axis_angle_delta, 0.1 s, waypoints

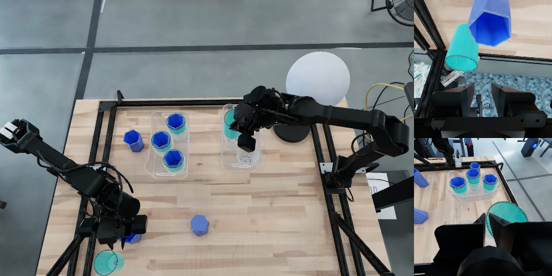R 137 -68 221, 16 69 -71, 98 -18 5, 6. L -228 294 163, -71 1 -71, 5 -100 -6, 26. Camera -285 20 1018, 43 0 -90, -1 -100 -1

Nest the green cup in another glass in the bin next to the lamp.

right position: 0.4 -0.4 -0.5; rotation: -0.22 0.79 0.57 0.4; gripper: 0.0
left position: -1.2 0.5 -0.7; rotation: -0.03 -0.01 -1.00 4.3; gripper: 2.6
